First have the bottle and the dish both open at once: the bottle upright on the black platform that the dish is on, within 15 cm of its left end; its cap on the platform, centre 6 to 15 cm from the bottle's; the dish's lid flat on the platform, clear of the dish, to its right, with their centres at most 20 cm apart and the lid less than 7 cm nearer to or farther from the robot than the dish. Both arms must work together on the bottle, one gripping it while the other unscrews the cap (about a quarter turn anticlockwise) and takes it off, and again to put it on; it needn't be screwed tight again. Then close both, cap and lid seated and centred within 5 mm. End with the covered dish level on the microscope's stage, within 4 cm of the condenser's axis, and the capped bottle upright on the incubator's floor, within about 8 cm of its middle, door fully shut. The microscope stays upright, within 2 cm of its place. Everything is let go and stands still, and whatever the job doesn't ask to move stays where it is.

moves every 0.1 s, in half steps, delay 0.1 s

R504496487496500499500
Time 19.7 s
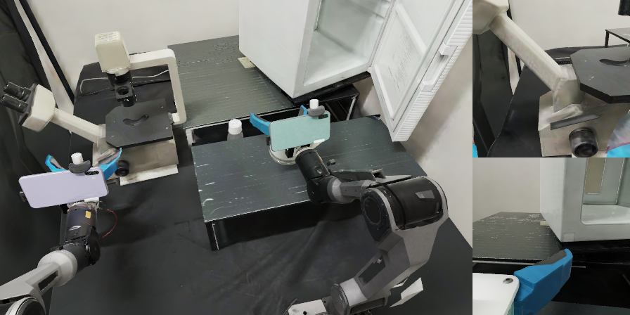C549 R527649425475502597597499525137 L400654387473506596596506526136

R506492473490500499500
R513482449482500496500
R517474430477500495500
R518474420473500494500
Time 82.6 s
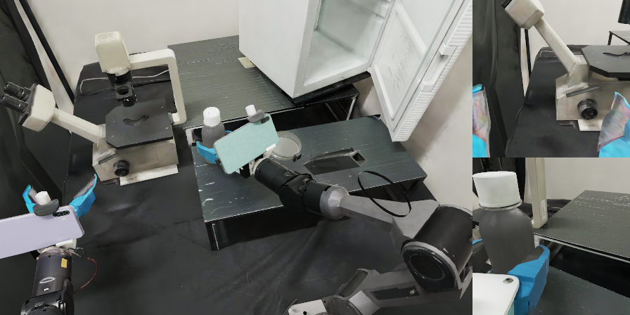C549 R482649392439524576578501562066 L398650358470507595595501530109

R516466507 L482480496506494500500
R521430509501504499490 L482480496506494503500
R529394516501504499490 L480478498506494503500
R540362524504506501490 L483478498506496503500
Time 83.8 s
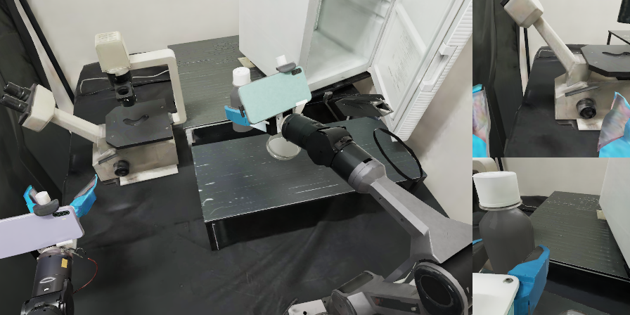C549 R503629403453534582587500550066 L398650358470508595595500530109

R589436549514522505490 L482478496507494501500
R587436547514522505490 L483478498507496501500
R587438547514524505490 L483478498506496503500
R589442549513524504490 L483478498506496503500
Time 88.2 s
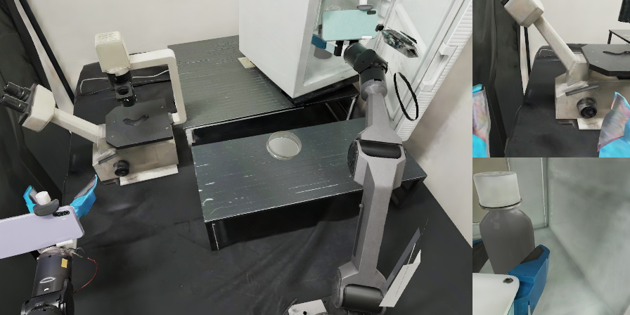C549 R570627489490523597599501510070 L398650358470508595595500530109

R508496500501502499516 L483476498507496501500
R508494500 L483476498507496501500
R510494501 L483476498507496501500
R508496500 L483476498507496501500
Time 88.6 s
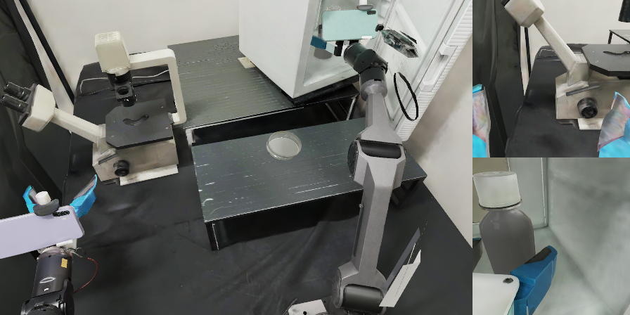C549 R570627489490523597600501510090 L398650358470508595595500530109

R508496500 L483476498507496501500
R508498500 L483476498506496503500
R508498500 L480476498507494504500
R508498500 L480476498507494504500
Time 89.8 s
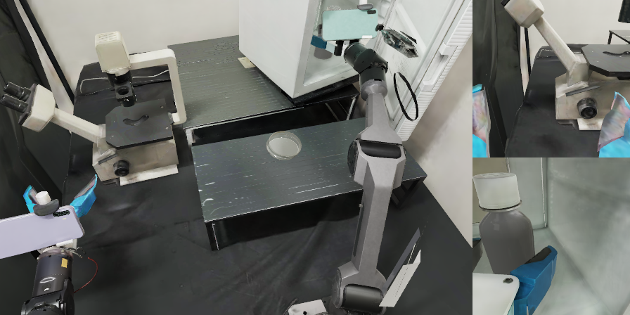C549 R570626489490523597600500510090 L398650358470508595595500530109

R508498500 L483476498506494503500
R508496500 L483476498507494504500
R507496498 L480476498507494504500
R507496498 L480476498507496501500
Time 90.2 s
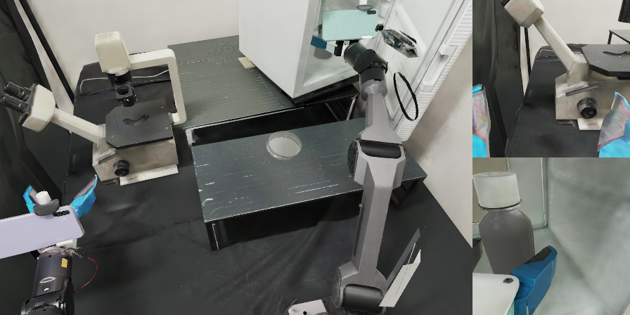C549 R570627489490523597600500510090 L398650358470508595595500530109

R508496500 L483476498507496501500
R508496500 L483476498507496501500
R511486471 L483476498507496501500
R514478442500506500500 L482476496506494503500
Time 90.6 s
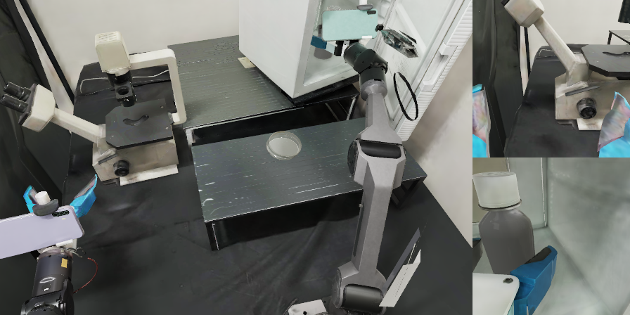C549 R570627489490524597599501510090 L398650358470508595595500530109

R516474449501506499500 L483476498506496503500
R523458441504510498500 L480476498507494504500
R525458433504510498500 L480476498509494503500
R526466420503510500500 L482474496507496504500
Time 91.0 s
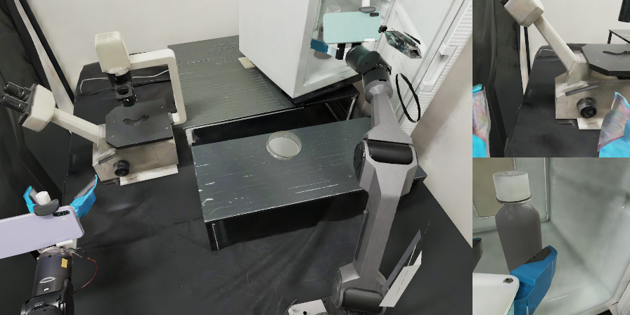C549 R570625479492526596600500508090 L398650358470508595595500530109

R526472414503510500500 L483476498507496501500
R526478412503512500500 L483478498507496501500
R526484412501512499500 L483478498506496503500
R526486412501512499500 L482478496506494503500
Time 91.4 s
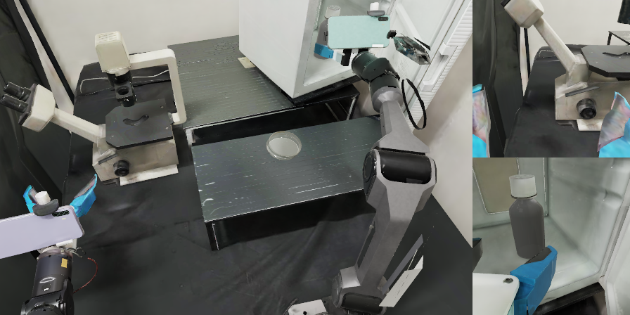C549 R571623465496527596600500505090 L398650358470508595595500530109

R526488412501512499500 L482478496506494503500
R526488412500512500500 L480478498506494503500
R526490412500512500492 L483478498507496501500
R525492410500512500492 L483478498507496501500
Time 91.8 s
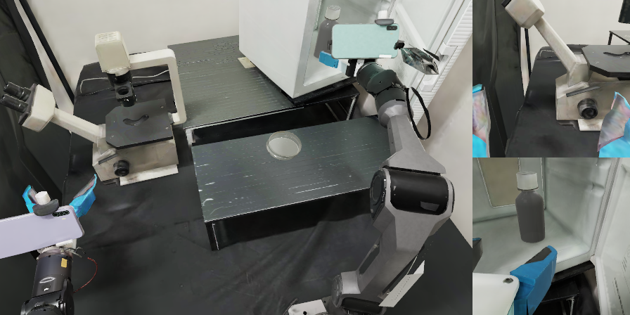C549 R572621450500528596600500500088 L398650358470508595595500530109

R525494410501512499500 L483478498507496501500
R523498412501510499485 L483478498506496503500
R522498410501510499492 L483478498506496503500
R521500412501510499490 L483478498506496503500
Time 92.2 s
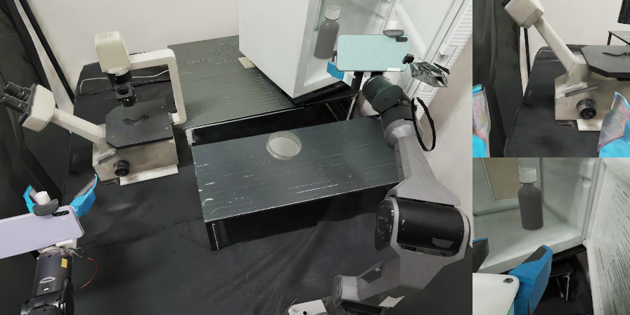C549 R574621436503529596600500496073 L398650358470508595595500530109

R518500412500510500485 L482478496507494501500
R516504410500510500485 L482478496507494501500
R514506416499510499486 L480478498506494503500
R511508439499508499490 L482478496506494503500
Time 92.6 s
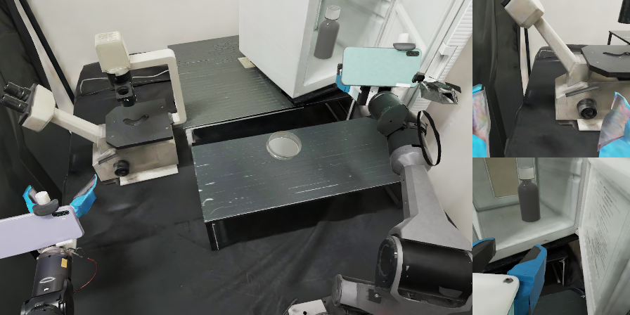C549 R575620421508528596600500492053 L398650358470508595595500530109

R512510450499506499485 L483478498506496503500
R507510455497504500485 L483478498506496503500
R509510456497504500489 L483480498507496501500
R509508462499504501495 L482478496507496501500
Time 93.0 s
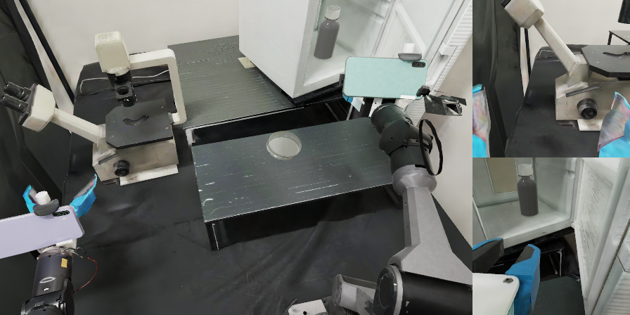C549 R576621413510529595599500490032 L398650358470507595595500530109

R509508467 L483478498506496503500
R509508473 L483478498506496503500
R506508476 L483478498506494503500
R507506479499504499500 L482478496506494503500
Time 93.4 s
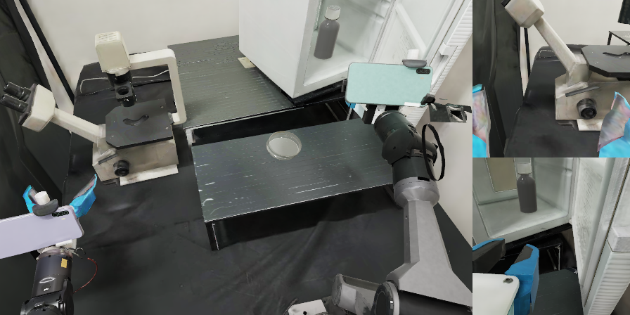C549 R576621408511529595599500489029 L398650358470508595595500530109

R505506480 L482478496506494503500
R505506483 L482478496507496501500
R504508484 L483478498506496503500
R503508489 L482478496507494501500
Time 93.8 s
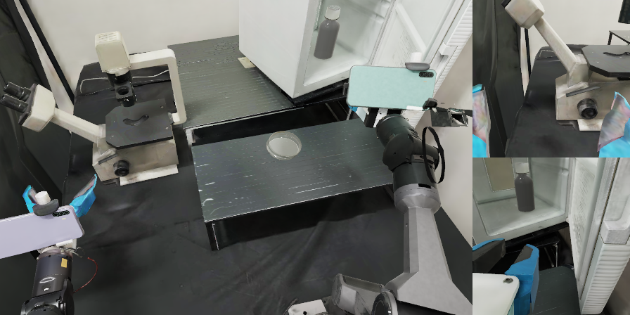C549 R577621405513529595599500487029 L398650358470508595595500530109

R503506491 L483478498507494501500
R503506494 L482478496506494503500
R503504497 L483478498506496503500
R503504497 L483480498506496503500
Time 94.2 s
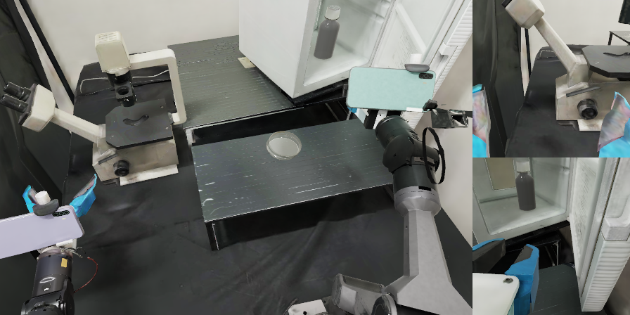C549 R577621404512529595599500487029 L398650358470507595595500530109

R504504496 L483480498507496501500
R504504496 L482478496507496501500
R503504497 L483478498506496503500
R504504498 L483478498506496503500
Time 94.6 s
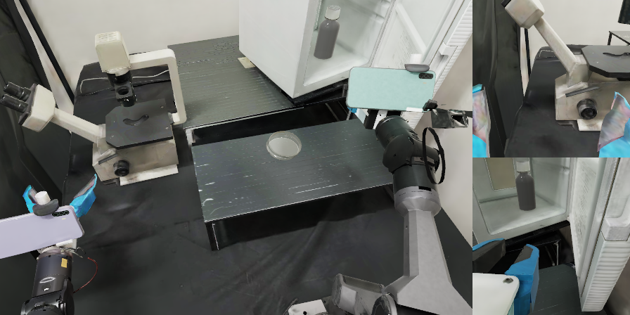C549 R577621404512529595599500487029 L398650358470507595595500530109

R504504498 L483478498506496503500
R506504497 L482478496506494503500
R504504496 L483478498506494503500
R503504497 L482478496506494503500
R504504498 L482480496507496501500
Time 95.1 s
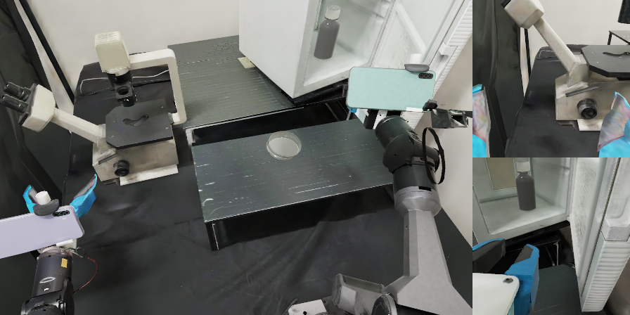C549 R577621404512529595599500487029 L398650358470507595595500530109

R506504497 L482480496507496501500
R526510475496508502492 L482478496507496501500
R548516455490514502492 L483478498506496503500
R543516458492514503494 L483480498506496503500
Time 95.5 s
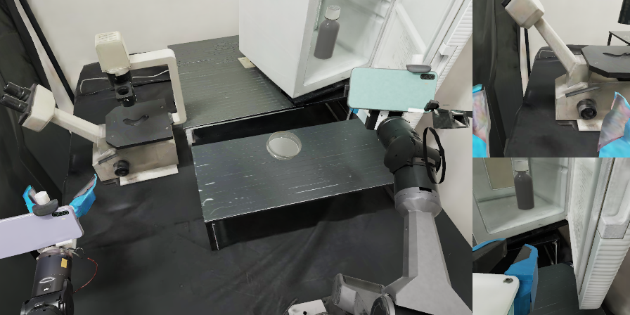C549 R579622403514530594599500485024 L398650358470507595595500530109

R547516454490516502487 L483478498506494503500
R555514448490518502489 L483478498506494503500
R568516440487522502500 L482480496506494503500
R572514444490524502500 L482480496507496501500
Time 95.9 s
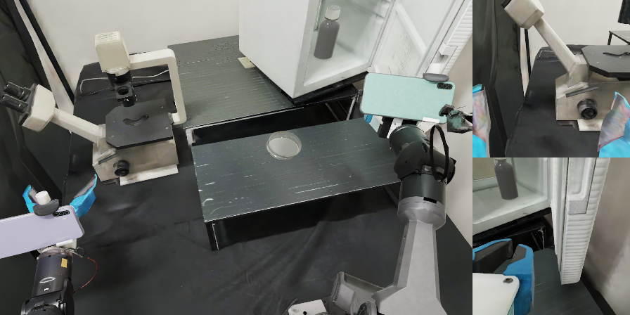C549 R587625395522537590597500476009 L398650358470507595595501530109

R574510452493524502500 L483480498507496501500
R577508457493524502500 L483480498506496500500
R581504467496522502495 L483480498506496503500
R583502477497520500495 L482480496506494503500
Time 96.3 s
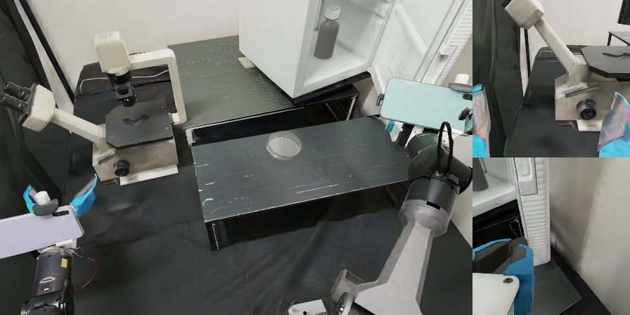C549 R600627387534542584593500462006 L398650358470507595595500530109

R584504484500520500500 L482480496506494503500
R586506494500518500500 L480480498506494503500
R591508501500516500500 L482480496506496503500
R592502505501514499500 L483480498506496503500
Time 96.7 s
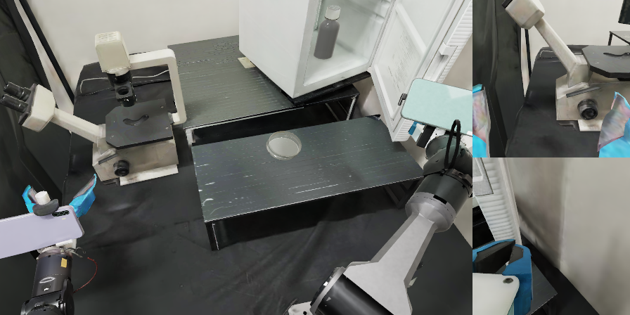C549 R613628384543543580588500453000 L398650358470507595595500530109

R577496532501504499500 L483480498506496500500
R558492558503494497500 L483480498507496501500
R544492572503490497500 L483480498507496501500
R512494575503484497500 L482480496506494503500
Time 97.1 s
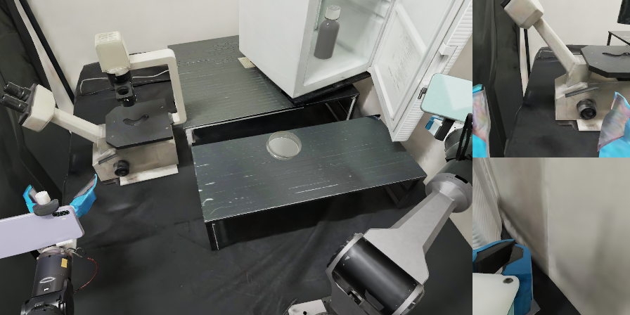C549 R624629390543544579588500452000 L398650358470507595595500530109

R482494574503478497500 L483480498506494503500
R468494563501478499500 L482480496506494503500
R449494542503480500500 L482480496504496501500
R424498527501478501500 L483482498504496501500
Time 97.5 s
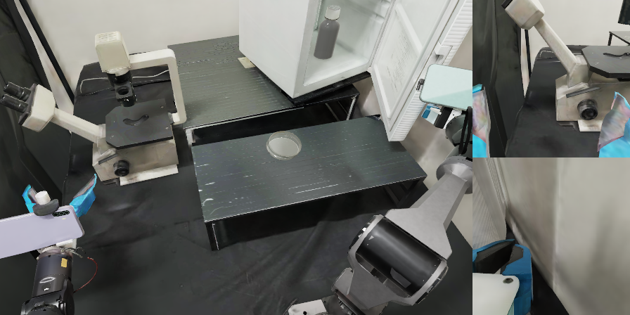C549 R622629400536543583592499461000 L398650358470507595595501530109

R410502516501478501500 L482480496506496500500
R401504514500476503500 L482478496507494501500
R400504515500476503500 L482476496507494501500
R404504516500476503500 L480476498507494504500
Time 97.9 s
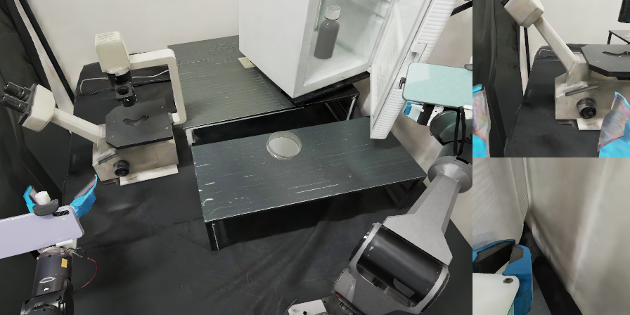C549 R609628404526542587596499472000 L398650358470508595595500530109

R406506521500476503500 L483478498506496503500
R406506523500476503500 L483476498506496503500
R407506525500474503500 L483476498507496501500
R410504528500476503500 L483476498507496501500
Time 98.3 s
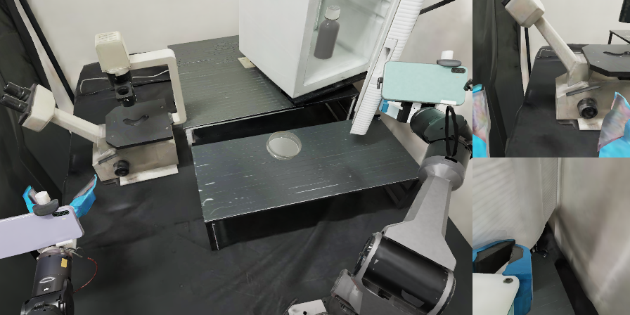C549 R595628408514542590599499485000 L398650358470508595595500530109

R412504532500476500500 L483476498506496503500
R413504536499476501500 L483476498506496503500
R422502544500478500500 L482476496507494504500
R429502548500480500500 L480476498507494504500
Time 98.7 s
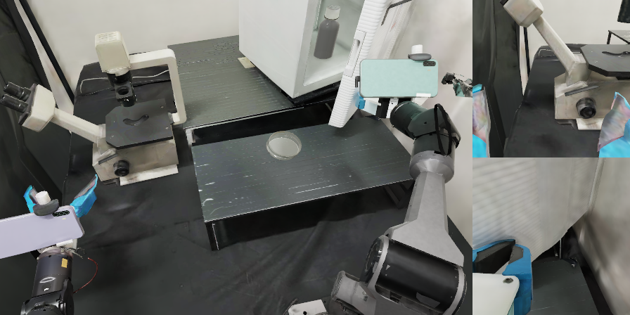C549 R579628413500542591600500500000 L398650358471508595596500530109

R433500550500480500500 L479476496507494504500
R436500555500482500500 L482476496507496501500
R438500560500484500500 L483476498507496501500
R439500561503484500500 L483476498507494501500
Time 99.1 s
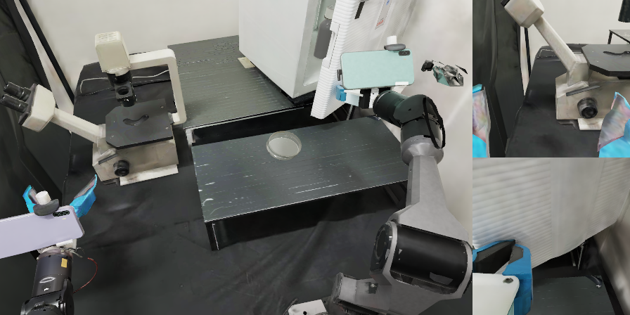C549 R567628421489543590599500512000 L398650358470508595595500530109

R442500564501484501500 L483476498507494501500
R446498568500484500500 L482476496506494503500
R462496552501490501500 L482478496507496501500
R478498532 L483478498506496503500
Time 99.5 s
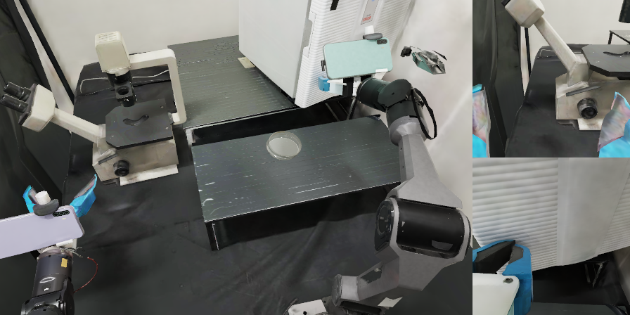C549 R557628431481543588598500522000 L398650358470508595595500530109

R500500500500500500500 L482476496507496501500
R500500500 L482476496507496501500
L483476498507496501500
L483476498507494504500
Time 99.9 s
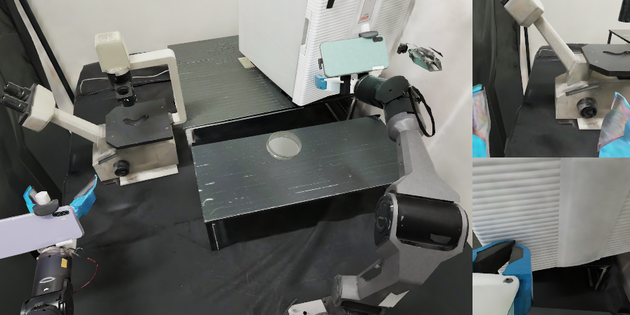C549 R556629432480543588597500523000 L398650358470508595595500530109

L483476498507494504500
L482476496507494504500
L482476496507496501500
L483476498507496501500
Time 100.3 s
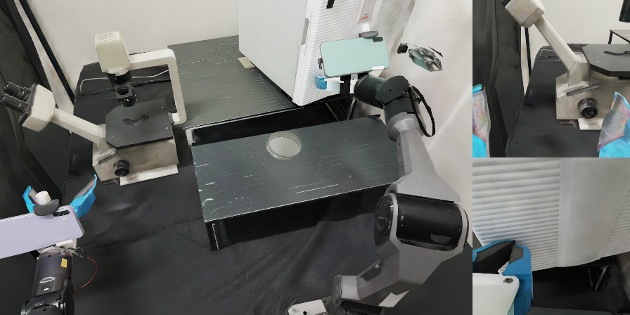C549 R556629432480543588597500523000 L398650358470508595595501530109

L483476498507496501500
L483476498507496501500
L483476498507496501500
L483476498506494503500
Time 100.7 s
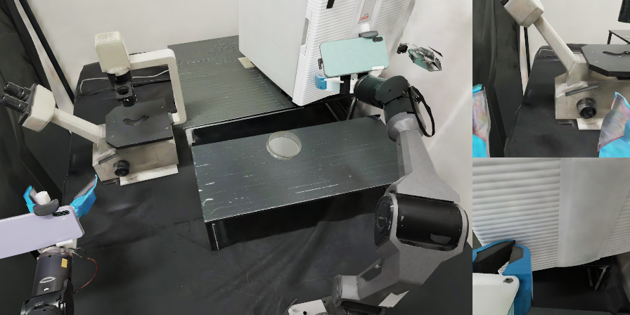C549 R556629432480543588597499523000 L398650358470508595595500530109

L482476496507494504500
L480476498507494504500
L482476496507496501500
L482476496507496501500
